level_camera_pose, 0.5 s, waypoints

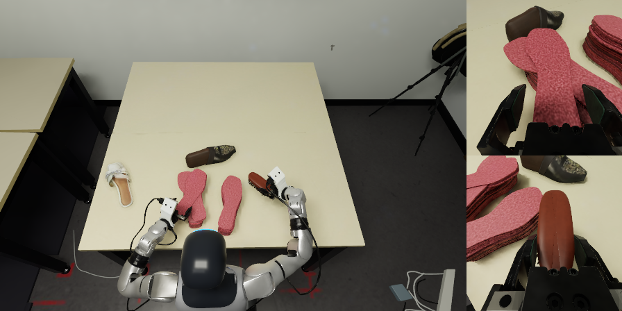R 141 974 490, -59 57 57, 70 1 72, 43. L -193 1030 430, 41 40 82, 89 2 -45, 72. Camera 1121, 1 84 55, 100 -2 0
R535743372441557557570501572043 L452757358541540582589502455072

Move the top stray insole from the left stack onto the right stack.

R535743372441557557570501572025 L452763358541541582589502454072
